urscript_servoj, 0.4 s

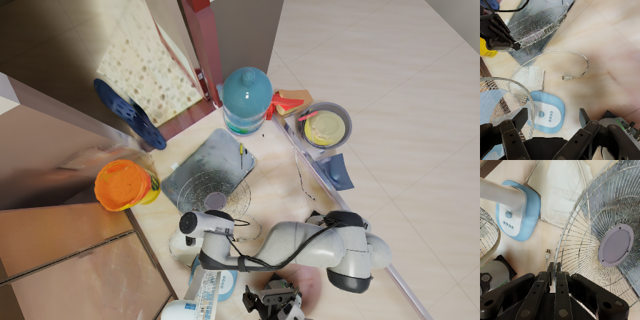R joints 5 20 25 -96 5 104 -21, 507 93 267, -26 12 -96, 72 -64 -27, 9. L joints -41 -77 6 -162 18 99 20, 241 143 387, 32 1 -95, -81 -51 -28, 87. Camera 528 -131 1191, 10 -14 -99, -81 -59 0
servoj([0.0901, 0.3558, 0.4365, -1.6838, 0.0867, 1.8198, -0.3703]) # right
rq_move(230) # right
servoj([-0.7088, -1.3465, 0.0964, -2.8347, 0.3196, 1.7268, 0.3412]) # left
rq_move(1) # left

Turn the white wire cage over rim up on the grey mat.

servoj([0.1198, 0.2387, 0.4397, -1.9739, -0.0831, 2.1039, -0.4938]) # right
rq_move(255) # right
